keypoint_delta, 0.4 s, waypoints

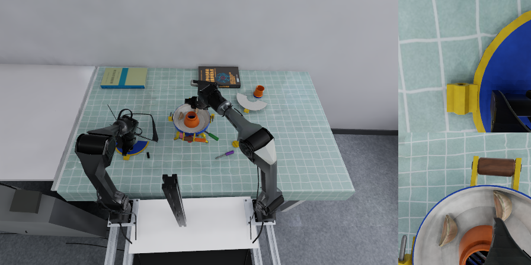R 8 787 631, -16 89 43, 99 17 3, 29. L -339 944 485, -26 97 0, 8 2 100, 24. Camera 968, 1 85 52, 100 -2 0

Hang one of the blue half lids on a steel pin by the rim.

R500500500505501501496499500 L502455499498500477501501524
